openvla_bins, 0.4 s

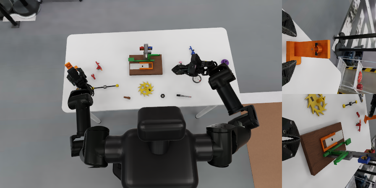R 211 -155 1259, -78 -4 63, 29 -91 31, 0. L -461 -151 1316, -54 -49 68, 78 -60 19, 50. Camera 1250, -1 -30 -95

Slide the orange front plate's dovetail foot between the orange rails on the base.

128 128 128 128 128 128 0 120 121 139 128 128 128 134
